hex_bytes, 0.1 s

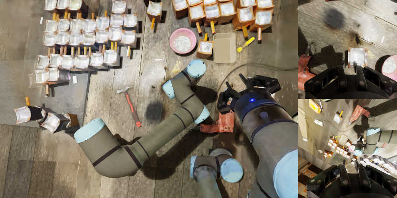R 173 491 83, 1 82 57, -85 31 -43, 35. L 100 1018 178, -1 100 -1, -31 0 95, 35. Camera 1180, -13 99 8, 99 13 0

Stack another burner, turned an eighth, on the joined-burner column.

8008008008008008009928227FF839800800800999
